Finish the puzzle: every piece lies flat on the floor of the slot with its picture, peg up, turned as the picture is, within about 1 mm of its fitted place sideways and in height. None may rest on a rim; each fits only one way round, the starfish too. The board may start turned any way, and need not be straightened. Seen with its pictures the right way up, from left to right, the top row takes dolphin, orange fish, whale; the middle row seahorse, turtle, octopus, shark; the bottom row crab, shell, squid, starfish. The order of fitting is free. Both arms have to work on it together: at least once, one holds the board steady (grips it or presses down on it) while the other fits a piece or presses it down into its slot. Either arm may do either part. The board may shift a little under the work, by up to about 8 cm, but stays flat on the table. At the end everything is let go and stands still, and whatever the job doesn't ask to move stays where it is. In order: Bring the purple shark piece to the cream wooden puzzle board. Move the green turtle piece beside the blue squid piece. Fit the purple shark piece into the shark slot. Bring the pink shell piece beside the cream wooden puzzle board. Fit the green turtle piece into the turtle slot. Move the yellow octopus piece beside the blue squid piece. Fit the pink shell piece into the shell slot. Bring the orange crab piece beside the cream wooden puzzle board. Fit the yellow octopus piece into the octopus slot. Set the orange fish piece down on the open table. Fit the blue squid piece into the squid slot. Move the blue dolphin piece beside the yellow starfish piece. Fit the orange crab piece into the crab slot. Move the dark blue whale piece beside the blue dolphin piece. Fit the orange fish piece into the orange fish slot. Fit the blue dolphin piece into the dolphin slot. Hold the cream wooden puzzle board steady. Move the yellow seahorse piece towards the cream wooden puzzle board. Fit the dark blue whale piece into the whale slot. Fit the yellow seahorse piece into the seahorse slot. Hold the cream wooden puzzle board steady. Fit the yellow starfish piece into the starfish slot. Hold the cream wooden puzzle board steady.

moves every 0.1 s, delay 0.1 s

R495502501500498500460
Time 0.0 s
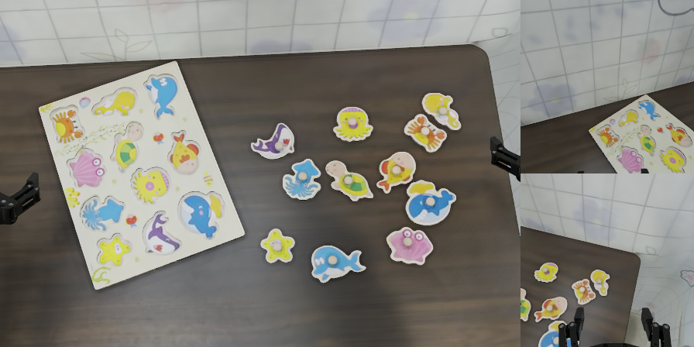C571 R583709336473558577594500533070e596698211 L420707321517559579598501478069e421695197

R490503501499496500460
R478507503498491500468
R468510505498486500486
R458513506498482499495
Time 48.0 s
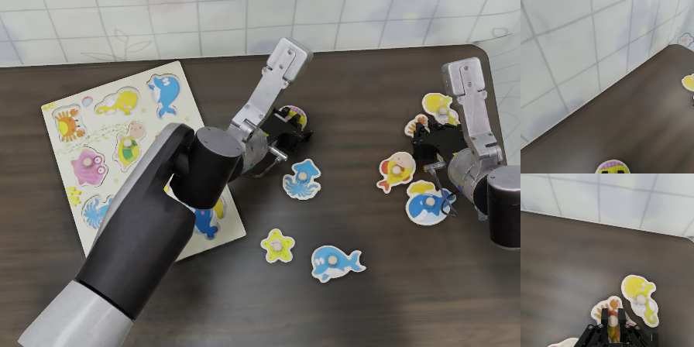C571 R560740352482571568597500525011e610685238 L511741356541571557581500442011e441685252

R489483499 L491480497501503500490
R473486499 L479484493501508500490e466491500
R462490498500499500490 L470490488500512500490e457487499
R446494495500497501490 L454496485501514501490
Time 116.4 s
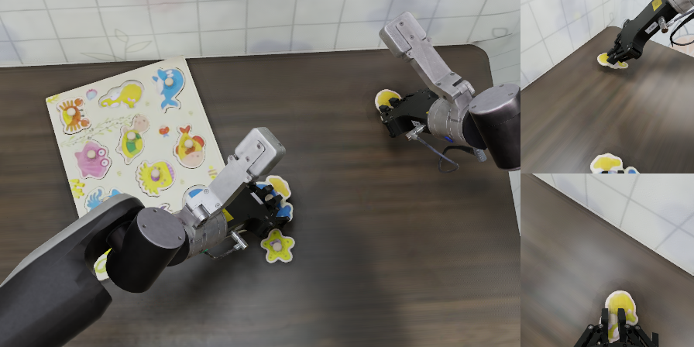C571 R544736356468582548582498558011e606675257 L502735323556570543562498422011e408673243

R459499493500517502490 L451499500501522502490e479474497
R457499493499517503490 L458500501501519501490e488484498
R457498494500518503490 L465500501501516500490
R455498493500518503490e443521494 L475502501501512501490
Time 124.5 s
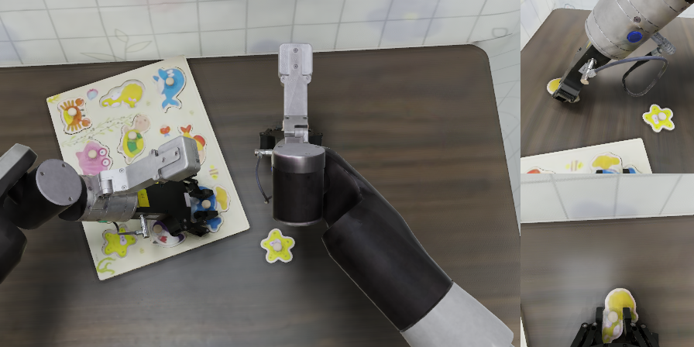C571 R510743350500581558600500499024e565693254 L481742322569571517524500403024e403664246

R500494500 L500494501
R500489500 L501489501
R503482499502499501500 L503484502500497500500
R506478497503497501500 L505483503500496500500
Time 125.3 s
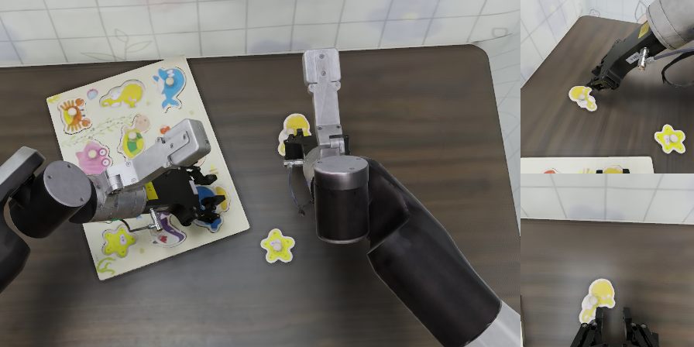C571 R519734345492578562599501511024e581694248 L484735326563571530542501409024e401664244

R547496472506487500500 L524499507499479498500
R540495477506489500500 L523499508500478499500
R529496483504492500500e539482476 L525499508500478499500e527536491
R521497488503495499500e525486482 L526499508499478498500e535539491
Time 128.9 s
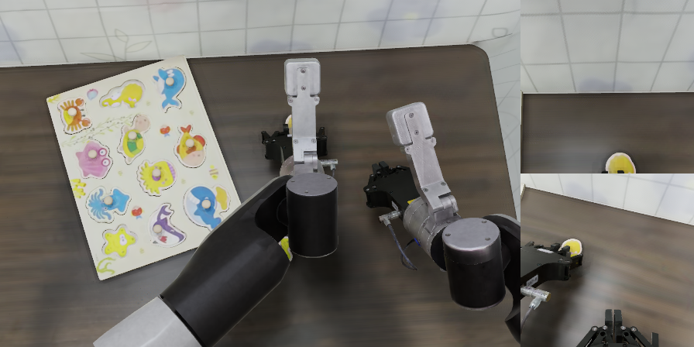C571 R541732332477571566594500533003e614684233 L510742352495571571600500508011e458687251

L499501500500500500495
L500500500500500500495
hold
hold
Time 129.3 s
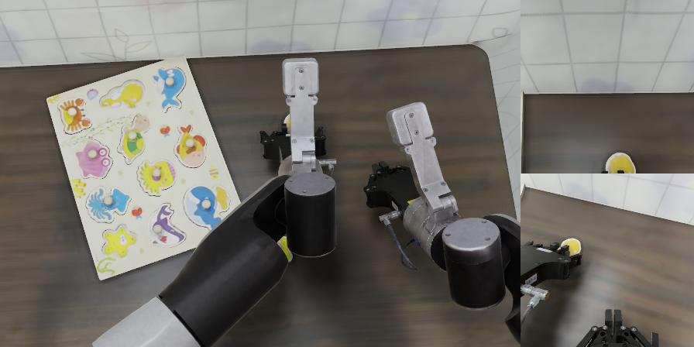C571 R541732332477571566594500533003e614684233 L511742351495571570600500508011e457687251

hold
hold
L500494500
L500489500
R495500498500500500496 L496484502500501500490
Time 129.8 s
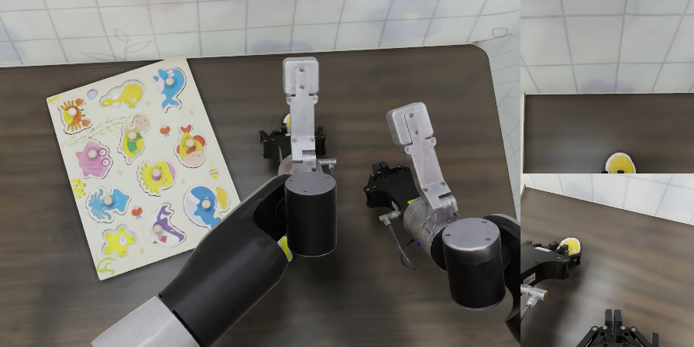C571 R541732332477571566594500533003e613684233 L510741351495571570600500508011e456687251

R490500497 L490483503500503500490
R477501494499499500500 L478486507500506500490e467496506
R468501492498498500500 L468491510500509500490e457494505
R456500490498497500500 L454495515501513501490
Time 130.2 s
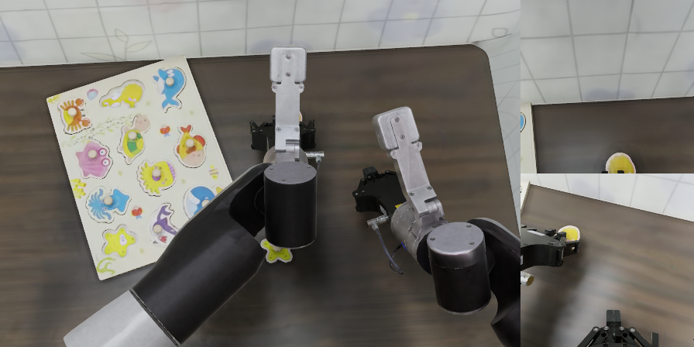C571 R535733330477572566594499534000e609687234 L505735353500571570600499501011e448686252

R449501488498497500500 L449499515501515500490
R445501488498497500500 L443499516501514501490
R445500488498497500500 L443499515501515501490
R445500488498497500500 L443499515500515501490
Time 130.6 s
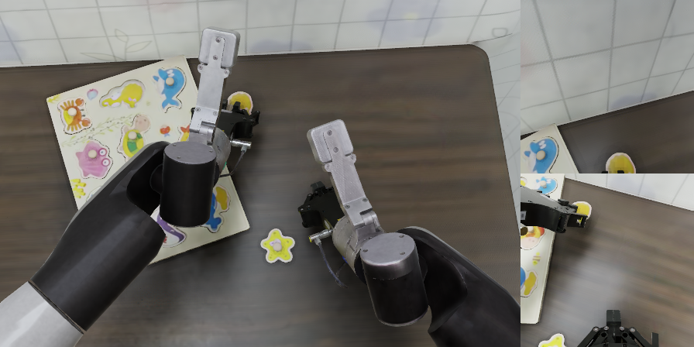C571 R514735324476575562593499537000e594695237 L484735358520570568597498474011e425678252

R446500488498497500500 L441500515500514502490
R452500489499497500500 L442499516501514502490e473477500
R458501490499497500500 L442499516500514502490e481478503
R470505493 L450501514500512501490
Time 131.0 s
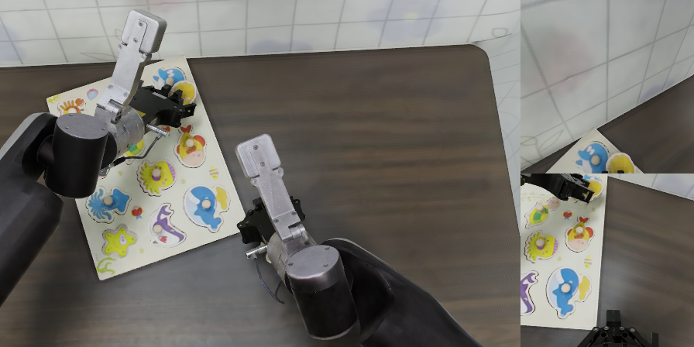C571 R495736319474576559592500540000e581699239 L462735363535571562588499452011e412669252

R479507496 L456500514501510501490
R489508498 L469504509500507501490
R492508499 L478505507500505501490
R496508500 L491507503500503500490
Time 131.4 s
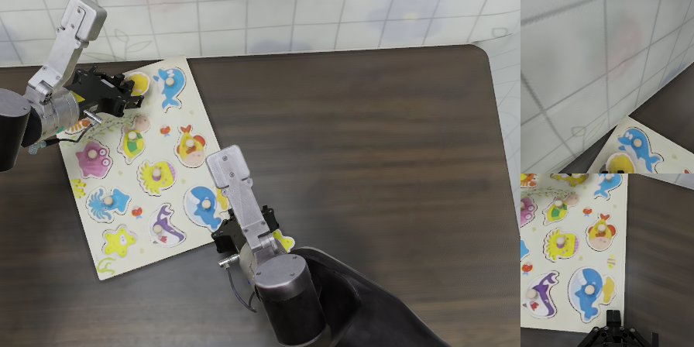C571 R490739317474577559591500541000e576700240 L449736367541570558582500443011e410664255

R498507500 L495507502500501500490
R499506500 L500507500
R500506501 L501506499
R499504500 L501503499
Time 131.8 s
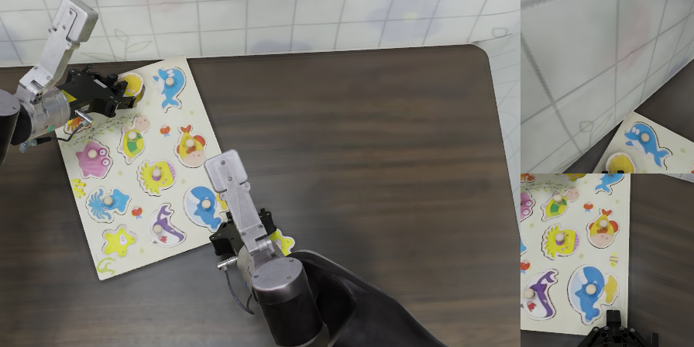C571 R489743317474577559591500541000e576700240 L447738368542570558581500441011e412663256

R500503500 L501503499
R500504500 L502502499
R500505500 L502501499
R501505499 L502501499
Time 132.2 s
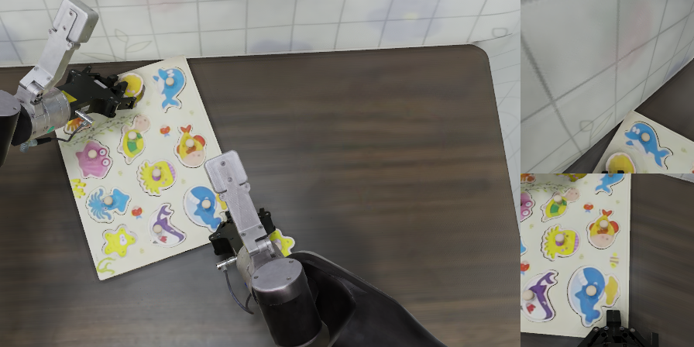C571 R489743318473576560591500541000e576700240 L447738368542570558581500441011e412664256

R501505498 L502501499
R501505498 L502501499
R501505498
R501505498
R501505498
R501505498
R501505498
R501505498
R501505498
R501505498
R501505498
R501505498
R501505498 L499501499
R501505498 L498502498
R501505498 L498503498
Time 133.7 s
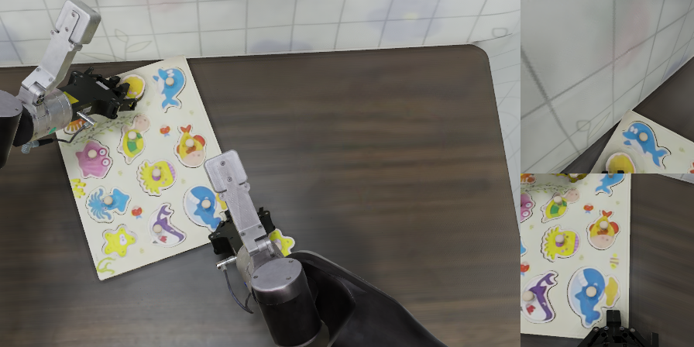C571 R489743318473576560591500541000e576700240 L447739367542570557581500441011e412664256

R501505498 L497503499
R501505498 L497504500
R501505498 L497505500
R501505498 L499505500
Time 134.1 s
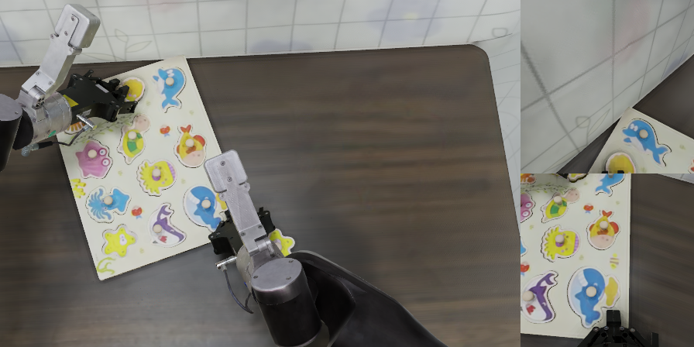C571 R489743318473576560591500541000e576700240 L447740367542570557581500441011e413664256

R501505498 L499504500
R501505498 L499504500
R501505498 L498505500
R501505498 L498505499
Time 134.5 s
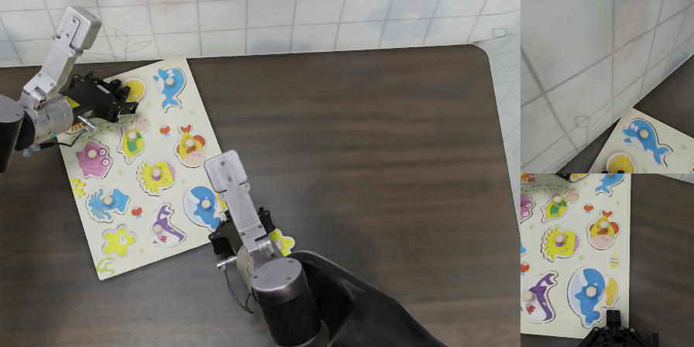C571 R489743318473576560591500541000e576700240 L447741367542570558581500441011e413665256

R501505498 L498504498
R501505498 L498504498
R501505498 L498504498
R501505498 L498504498
R501505498 L498504498
R501505498 L498504498
R501505498 L498504498
R501505498 L498503498
R501505498 L498503498
R501505498 L498504498
R501505498 L498504498
R501505498 L498503498
R501505498 L499502499
R501505498 L500501500
R501505498 L499501499
R501505498 L497501498
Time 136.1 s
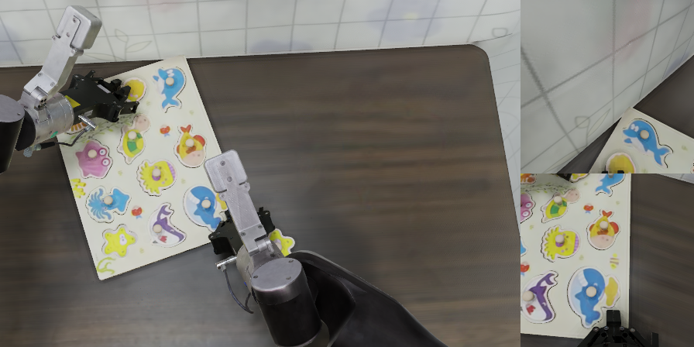C571 R489743318473576560591500541000e576700240 L447741367542570558581500441011e414665256

R501505498 L497501498
R501505498 L496501498499499501490
R501505498 L497502498
R501505498 L498502499
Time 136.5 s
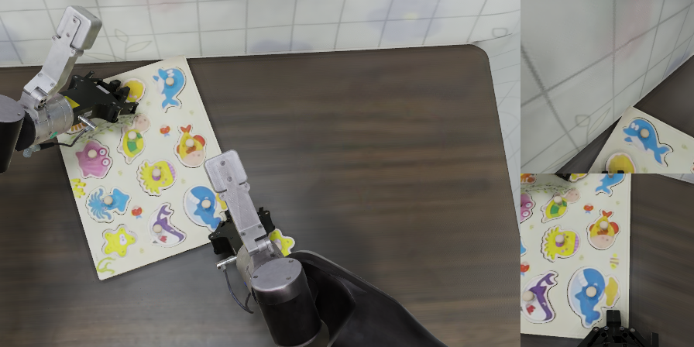C571 R489743318473576560591500541000e576700240 L447741367541571557581500441011e413665256

R501505498 L498503499
R501505498 L499504500
R501505498 L499504500
R501505498 L499502500
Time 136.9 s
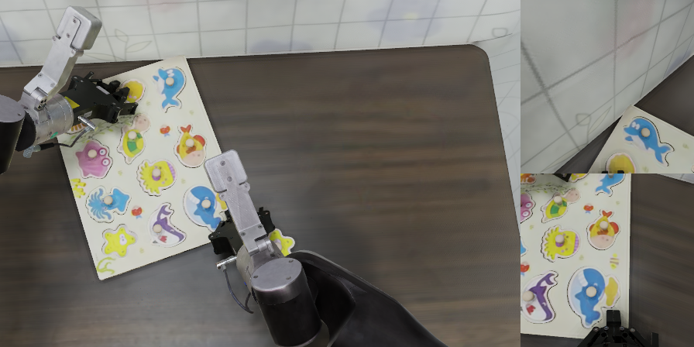C571 R489743318473576560591500541000e576700240 L447742367541571557581500442011e413665256

R501505498
R501505498
R501505498
R501505498
R501505498
R501505498
R501505498
R501505498
R501505498
R502505498
R501505498
R501505498 L499501499500500500515
R501505498 L499501499500500500515
R501505498 L499501500500500500511
